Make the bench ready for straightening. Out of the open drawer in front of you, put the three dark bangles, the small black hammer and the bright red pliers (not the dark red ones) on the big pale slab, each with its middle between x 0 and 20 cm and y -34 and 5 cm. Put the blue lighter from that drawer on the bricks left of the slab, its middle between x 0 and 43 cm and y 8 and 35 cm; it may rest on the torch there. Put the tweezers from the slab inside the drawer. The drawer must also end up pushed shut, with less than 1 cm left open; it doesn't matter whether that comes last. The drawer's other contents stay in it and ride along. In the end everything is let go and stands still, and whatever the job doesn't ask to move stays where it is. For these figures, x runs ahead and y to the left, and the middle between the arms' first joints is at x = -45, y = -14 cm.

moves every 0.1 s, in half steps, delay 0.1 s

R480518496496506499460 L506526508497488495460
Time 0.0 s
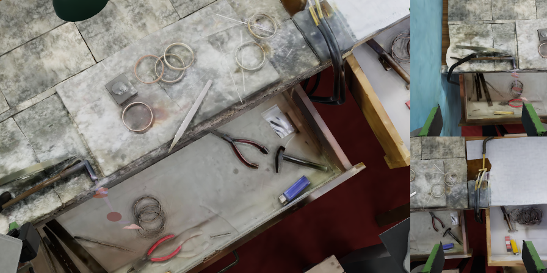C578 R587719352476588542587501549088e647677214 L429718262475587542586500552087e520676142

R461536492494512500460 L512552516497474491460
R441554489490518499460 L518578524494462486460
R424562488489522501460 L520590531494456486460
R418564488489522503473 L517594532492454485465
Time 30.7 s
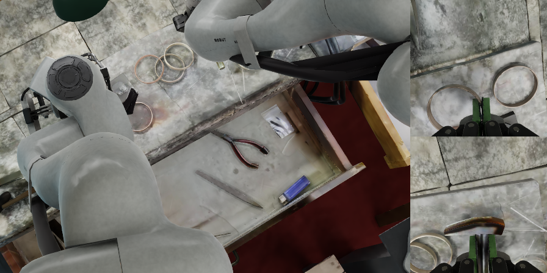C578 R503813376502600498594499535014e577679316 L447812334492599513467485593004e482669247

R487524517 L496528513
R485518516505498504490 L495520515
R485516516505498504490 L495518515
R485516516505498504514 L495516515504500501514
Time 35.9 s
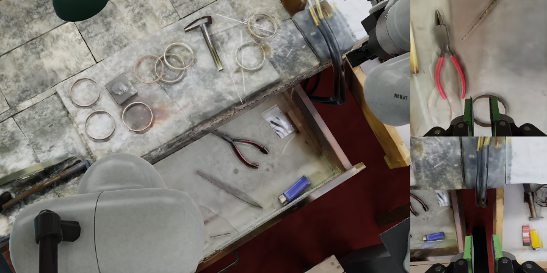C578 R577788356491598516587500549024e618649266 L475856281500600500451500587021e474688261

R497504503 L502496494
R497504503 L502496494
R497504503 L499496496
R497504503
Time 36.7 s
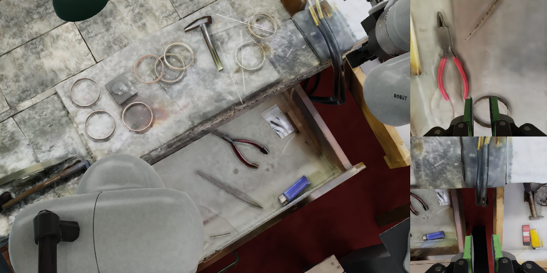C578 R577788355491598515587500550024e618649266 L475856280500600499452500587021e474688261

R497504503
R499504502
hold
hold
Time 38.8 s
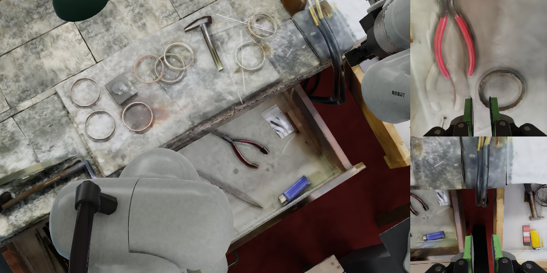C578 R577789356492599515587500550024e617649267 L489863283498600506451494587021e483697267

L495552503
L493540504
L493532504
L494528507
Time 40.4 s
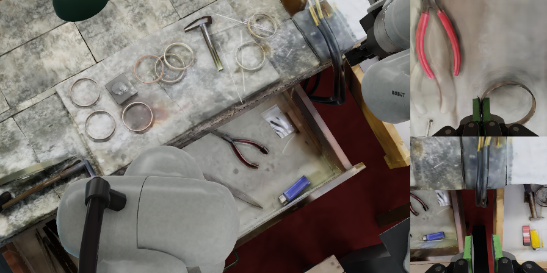C578 R577788356491599515587500550024e617649267 L487861288497600508450492586004e485696266

L470338489492500498496
L465326490492500500496
L475360486494502500496
L481354488494504498496
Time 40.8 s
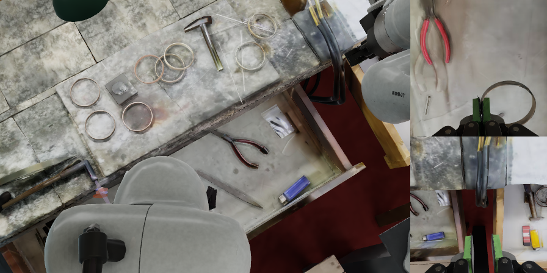C578 R577788356491599515587500550024e617649267 L482843292497600505449494586004e488677254

L483354487495504496496
L478346491493504494496
L477350499494504492496
L478362504495500490496
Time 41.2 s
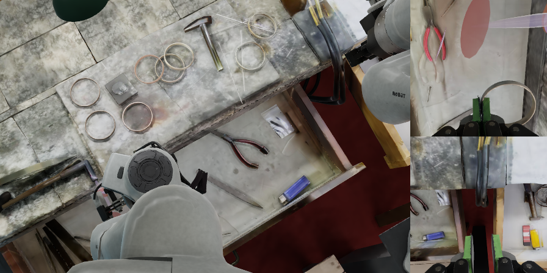C578 R577788356491599515587500550024e617649267 L476821296495600503451495587004e492662237

L473394513495500490496
L468424522495500490496
L478452518496500493496
L477474527495502494496
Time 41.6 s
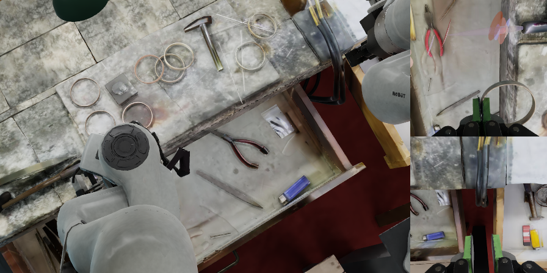C578 R577788356491599515587500550024e617649267 L471809300497600502449497586004e489656226

L477488527495502494496
L472494529495504494496
L474500524495504494496
L479506521495504494496
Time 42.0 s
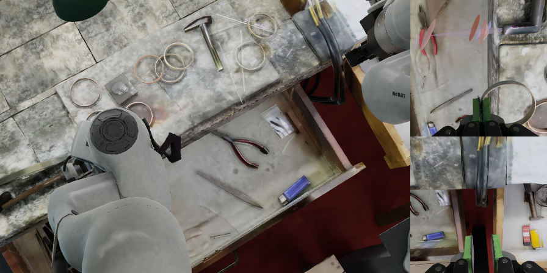C578 R577788356491599515587500550024e617649267 L468807304497600501448497586004e489657227

L486510519495504494496
L493510517496506493496
L495510517496506493496
L498508514496506493496
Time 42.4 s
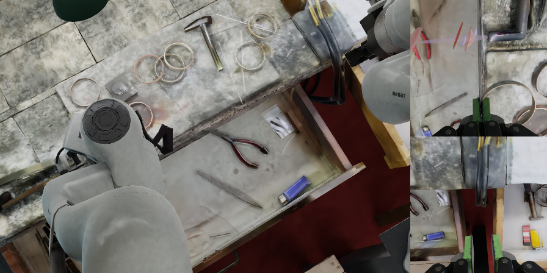C578 R577788356491599515587500550024e617649267 L465808307497600501449498586004e489658230

L496506513498504491496
L498506514498504491496
L499504510498504491496
L500502506498504491496
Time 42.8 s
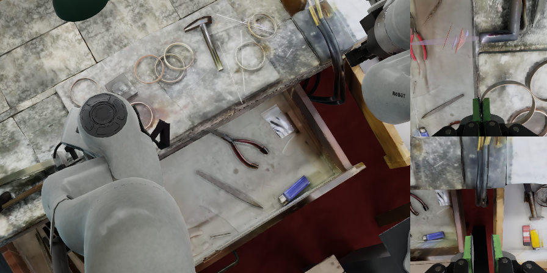C578 R577788356491599515587500549024e617649267 L463809309496600501449498586004e489659232

L505502504497504491496
L506500500497504491496
L508500500498504491496
L508498500498504491496
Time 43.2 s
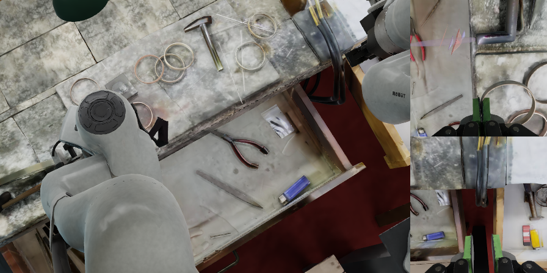C578 R577788356491599515587500549024e617649267 L463809310497600500448499586004e489660233

L504498499498504493496
L502498499499504496496
hold
hold
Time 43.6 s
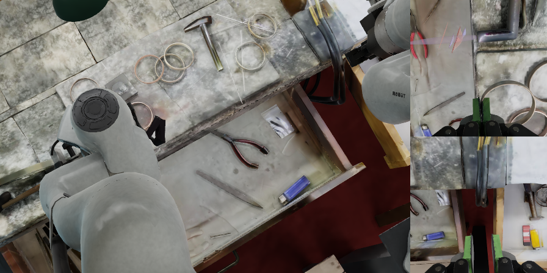C578 R577788356491599515587500549024e617649267 L464809310500600499450501586004e488660233

hold
hold
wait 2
L504514501498500499496
L505532504
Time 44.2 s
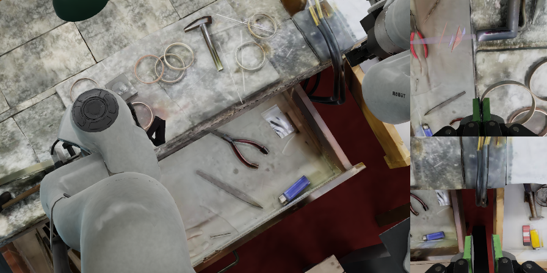C578 R577788356491599515587500549024e617649267 L464809310500600499450501587004e488660234

L507542506496500499496
L502548509
L497544512
L494536513497500503496
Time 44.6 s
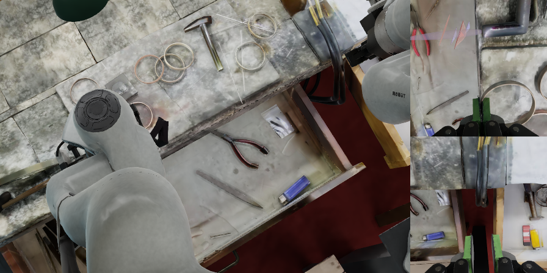C578 R577788356491599515587500549024e617649267 L466813309502600497450503587004e489662236

L492524512
L492514512
L495508511
L496506507
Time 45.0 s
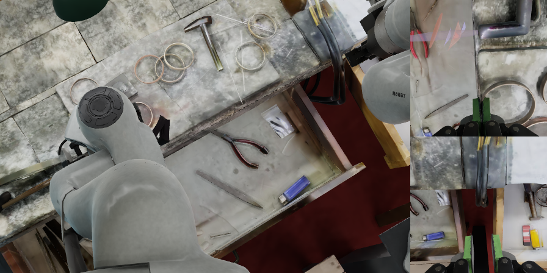C578 R577788356491599515587500549024e617649267 L466817310501600496450504587004e490664240

L496506505501500502514
L497506503501500502512
L499478496502500501512
L503448488
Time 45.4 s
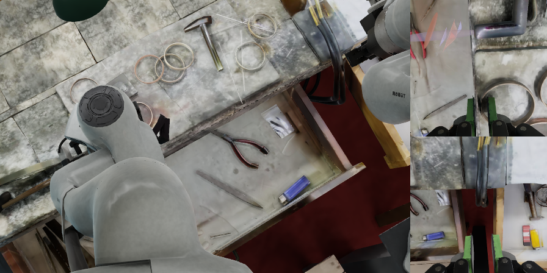C578 R577788356491599515587500549024e617649267 L465817311501600496450503587016e490664240

L514448460502496501500
L523454430504494501500
L531480403501492502500
L535504389503492505500
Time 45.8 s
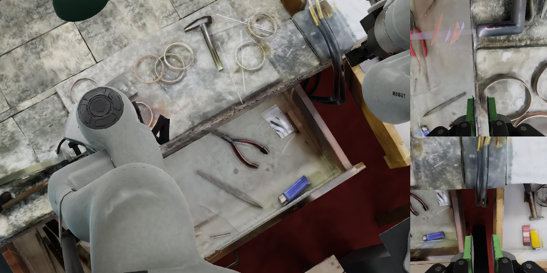C578 R577788356491599515587500549024e617649267 L467814308501600498449502586016e490662237

L531528395502490507500
L529544404503490509500
L526554418505488510500
L524566428505488510500
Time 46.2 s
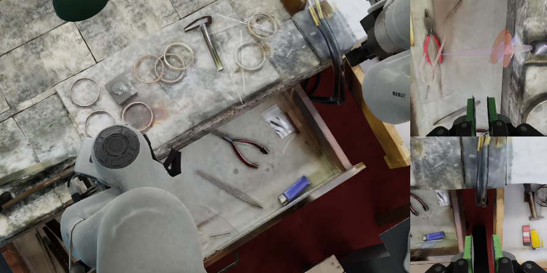C578 R577788356491599515587500549024e617649267 L470820295497600500446499584016e491662236

L518576432503488509509
L511584436502488507509
L506586439503488503508
L503586440504490501500
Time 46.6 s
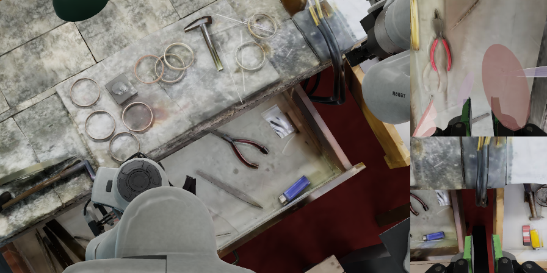C578 R577788356491599515587500549024e617649267 L473830288494600502442495581025e491666242

L503582440505492497500
L503578442503492497500
L503554455503496497500
L506548460503498497500
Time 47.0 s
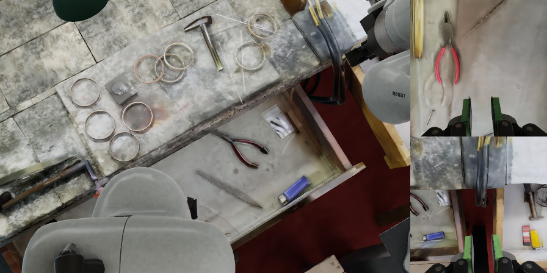C578 R577788356491599515587500549024e617649267 L473843281494600504437494577025e481676253

L509540469
L512536472503500497500
L511528478
L511524483
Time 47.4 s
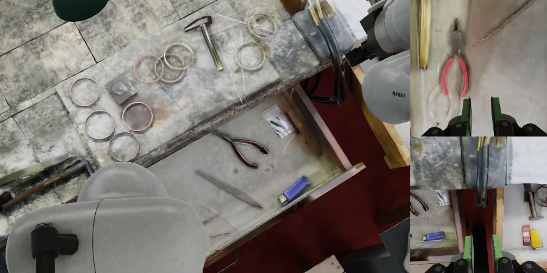C578 R577788356491599515587500549024e617649267 L473850276495600504436494576025e474684259

L510520486
L512518489503498497500
L512516489
L512514489
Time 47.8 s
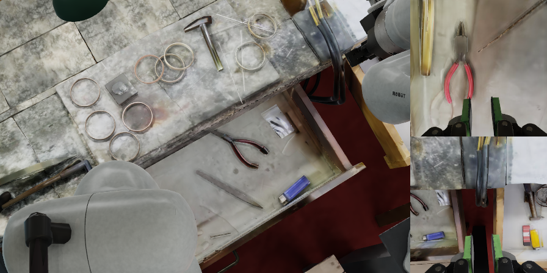C578 R577788356491599515587500549024e617649267 L473854274495600504436494576025e472689261

L512514489
L512514489503498497500
L512510489
L513506491
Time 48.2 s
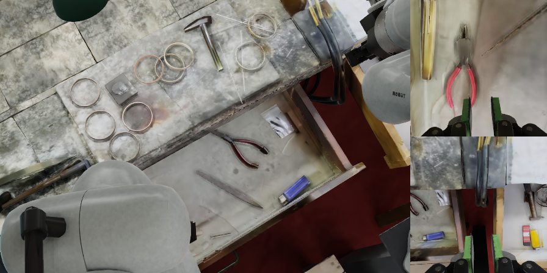C578 R577788356491599515587500549024e617649267 L473856273495600505435493576025e470691263

L512500495
L511496497
L511494499
L511494497
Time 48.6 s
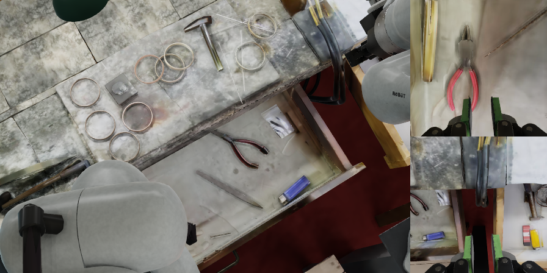C578 R577788356491599515587500550024e617649267 L474857273496600505435493576025e469693263

L508494494
L503494490
L502494488
L499496489
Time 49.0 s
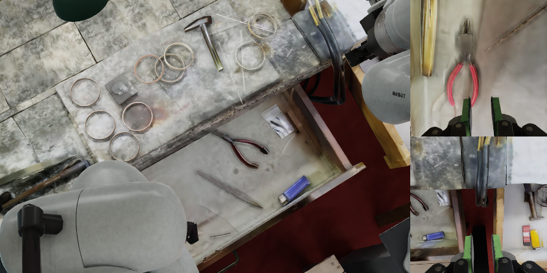C578 R577788356491599515587500549024e617649267 L475857273497600506435493575025e469693263

L498496493
L499496498
L498496501
L498496501
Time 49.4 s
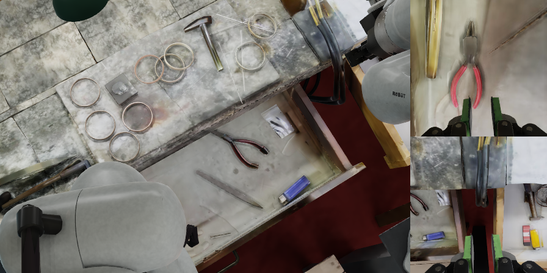C578 R577788356491599515587500549024e617649267 L475856272497600506435493575025e469693263

L498496501
L498496501
L498496501
L498496501
L498496501
L498496501
L498496501
L499520504
L498544506500504500500
L498562506
L500580506
L500584506
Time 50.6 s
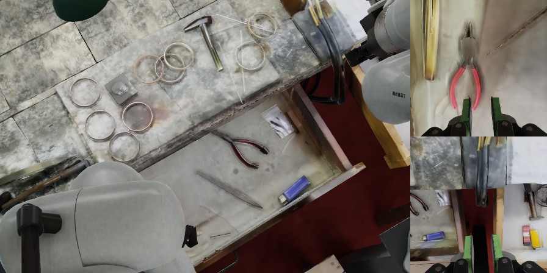C578 R577788356491599515587500549024e617649267 L474859272497600506436494576025e468696264

L502584507
L501574504
L501562502
L501548502e509552519
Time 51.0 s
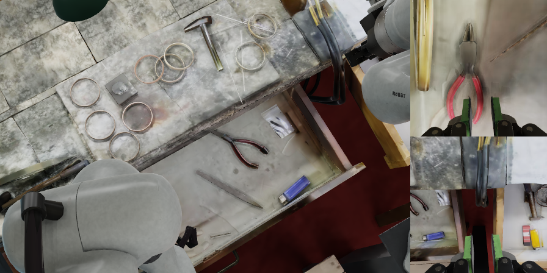C578 R577788356491599515587500549024e617649267 L475865272497600506436494576025e467702267

L501536504e510540515
L499530504
L499526504
L503526505
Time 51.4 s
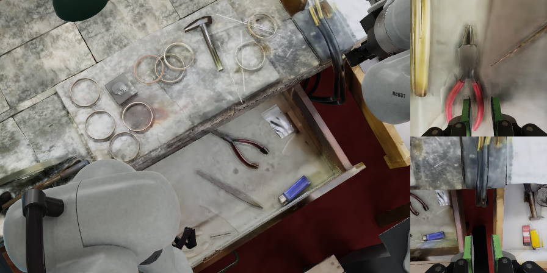C578 R577788356491599515587500549024e617649267 L474867272498600506436494576025e467705268

L503526505
L503524503501502502475
L502520501501502502475
L500514500499500502477
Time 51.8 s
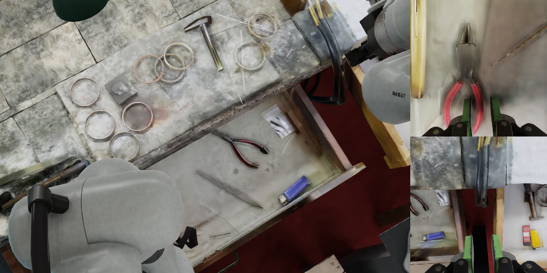C578 R577788356491599515587500549024e617649267 L475869273497600506436493577016e468706268

L498508499499500502491
L501472502498500499491
L502436507498500499491
L517402534496502499491
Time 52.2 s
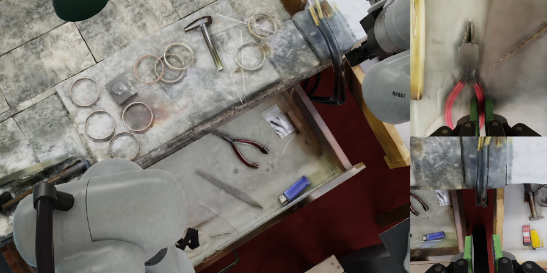C578 R577788356491599515587500549024e617649267 L475869273496600507436492577009e470705268

L530368559496506499491
L542342575494508498491
L537364551494506498491
L537362544494508500491
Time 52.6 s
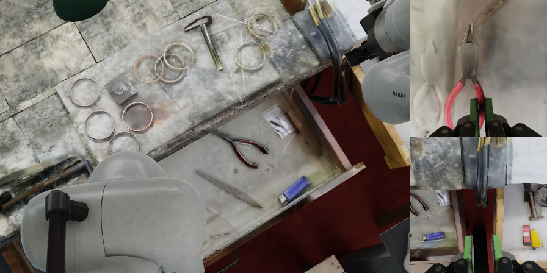C578 R577788356491599515587500549024e617649267 L479859284497600507438493578009e477694265

L532366541494506500491
L533362551494506500491
L539354566494508498491
L548350577495506496491
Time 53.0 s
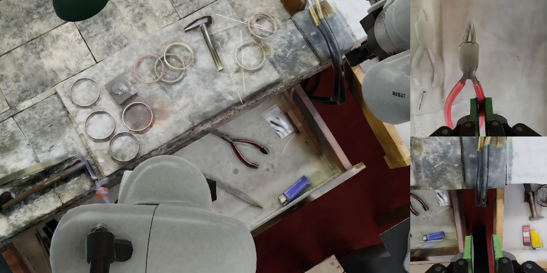C578 R577788356491599515587500549024e617649267 L484843294496600505443494582009e490678254

L550356577495506494491
L549366573496506493491
L539388564495506494491
L530404559495506494491
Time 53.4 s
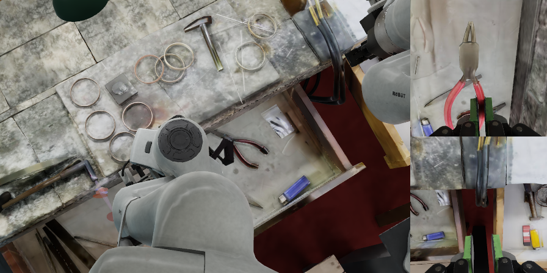C578 R577788356491599515587500549024e617649267 L492822309497600504446495584009e500667241

L524420559495506494491
L521432563495506494491
L519442568495506494491
L518450574495506496491
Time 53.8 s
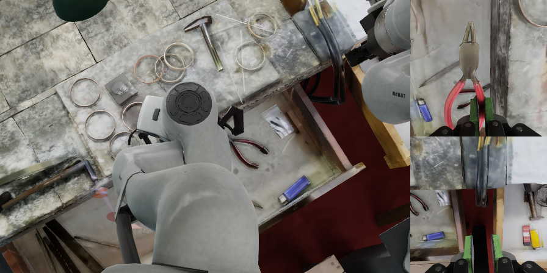C578 R577788356491599515587500549024e617649267 L495814319498600503448496586009e500664238

L513464581495506496491
L508478584494506498491
L500492565494504498491
L495502559494504498491
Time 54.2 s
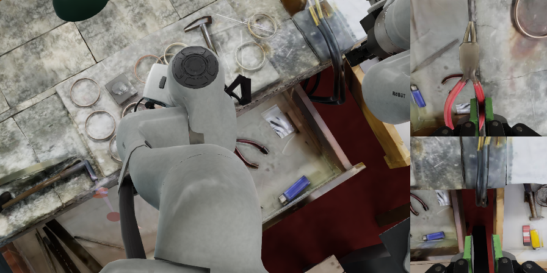C578 R577788356491599515587500549024e617649267 L499808332499600503451497587009e501666240

L493504552494504498491
L496502549493504496491
L499498539495504496491
L500496535495506494491
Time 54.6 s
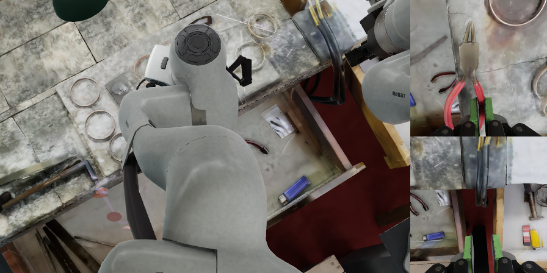C578 R577788356491599515587500549024e617649267 L498810338498600502451497587009e503670245

L502496530495506494491
L501494523495506494491
L499494523495506494491
L501492519495506494491
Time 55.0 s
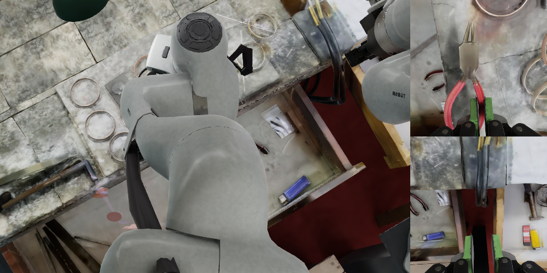C578 R577788356491599515587500549024e617649267 L499810342498600502451497587009e503673247

L499492518495506494491
L501492519495506494491
L500492515495506494491
L499492510495506494491
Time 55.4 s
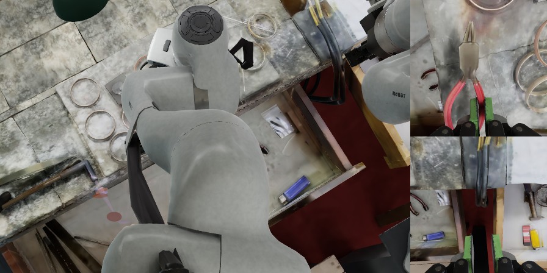C578 R577788356491599515587500549024e617649267 L499810345497600502452497587009e503674249

L498492506495506494491
L498492501495506494491
L496490499496506493491
L496490499496506493491
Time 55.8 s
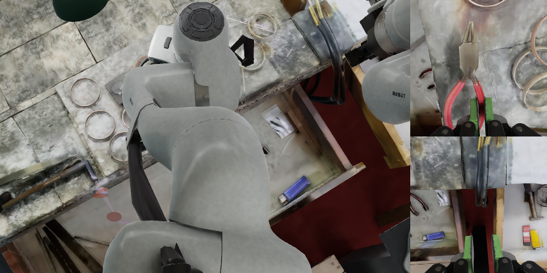C578 R577788356491599515587500549024e617649267 L499811346498600501452498588009e503675250

L496490499495504494491
L498490499
L502492499
L507494498
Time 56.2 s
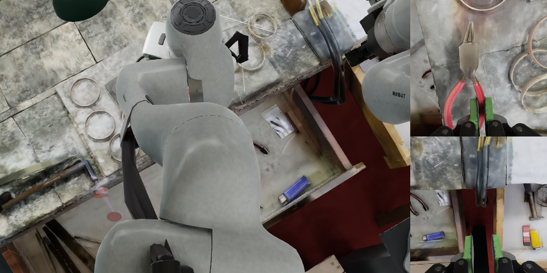C578 R577788356491599515587500549024e617649267 L498810347500600499453501588009e501675250

L506496495
L504496495
L502496494
L499496496
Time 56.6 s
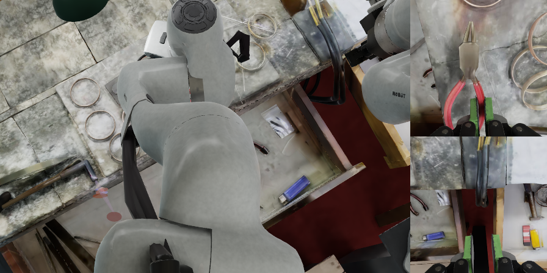C578 R577788356491599515587500549024e617649267 L499810347500600499454501589009e501675250

L499496496
L499496496
L499498496
L499500496
L499500496
L497502495
L499500496
L499500496
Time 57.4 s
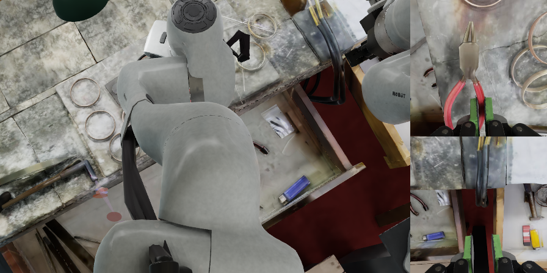C578 R577788356491599515587500549024e617649267 L499810346500600499454501589009e501675250

hold
hold
hold
hold
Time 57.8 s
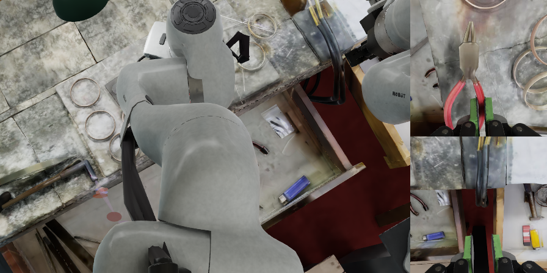C578 R577788356491599515587500549024e617649267 L499809346500600499454501589009e501675250

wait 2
L501518504
L503534505
L504542507
L505550510
L507548512
L510544515
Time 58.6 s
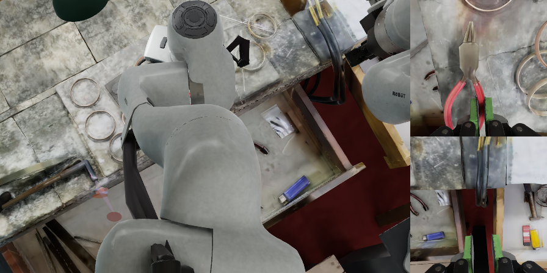C578 R577788356491599515587500549024e617649267 L498812345499600499454501589009e502675251

L510534515
L509526517
L509520517
L509518519
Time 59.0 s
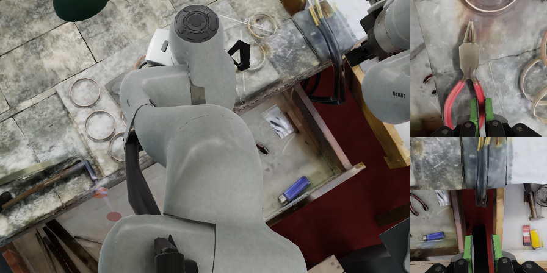C578 R577788356491599515587500549024e617649267 L498815344499600498454501589009e502677252

L509518517501498496514
L509518517501498496512
L512490514501500496512
L515460506
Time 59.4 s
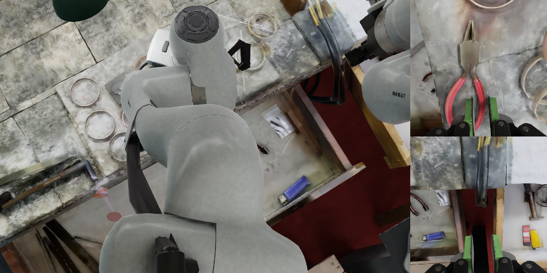C578 R577788356491599515587500549024e617649267 L499815345499600499453501588020e502677252

L527458487500514500500
L541462462496528501500
L556472437493538504500
L562480418492544506500
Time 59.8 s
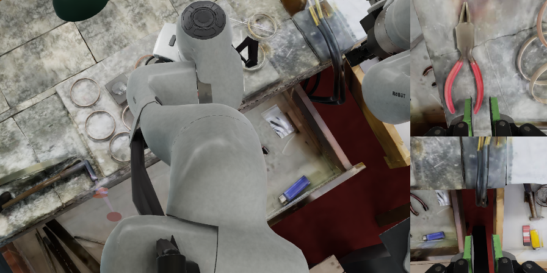C578 R577788356491599515587500549024e617649267 L504812346500600500459500591021e503676251

L562486410492546506500
L559488407492546506500
L554492410494546507500
L553498413496546507500
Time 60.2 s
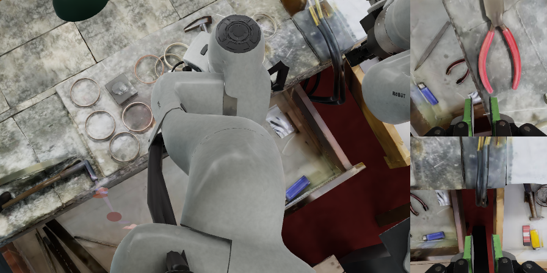C578 R577788356491599515587500549024e617649267 L517813335498600496482503598021e506673247

L552508417496546505540
L551516421496546505540
L546526428496550507540
L542532435496552507540
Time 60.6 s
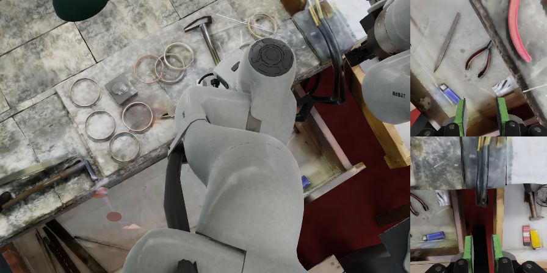C578 R577788356491599515587500549024e617649267 L527817325496600494504506600049e509672244

L539542445498552508539
L537554453498552508525
L535568458498550508512
L536576463496550507500
